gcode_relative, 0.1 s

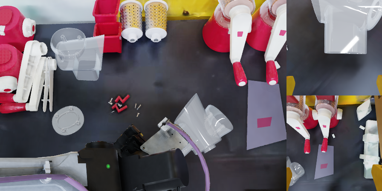R 278 -347 326, 50 3 -86, 3 -100 -2, 93. L 109 -21 79, 40 -34 -85, -72 -69 -6, 93. Camera -14 4 726, 37 0 -93, 1 -100 0

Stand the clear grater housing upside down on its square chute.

T2 G91 G1 X0.0 Y0.0 Z0.0 A-0.2 B-0.1 C-0.2 S93.0
